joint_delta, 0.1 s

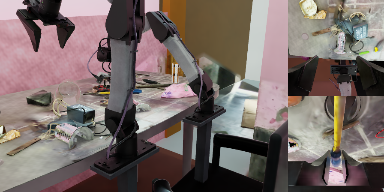R joints 8 130 104 -68 0 -47, 397 -196 26, -6 0 -100, 83 -56 -5, 25. L joints 12 85 110 -86 5 10, 274 281 309, 49 2 -87, 1 -100 -2, 87. Camera -558 813 443, 62 -73 -30, -76 -65 0

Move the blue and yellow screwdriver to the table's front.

R496371482412499463475
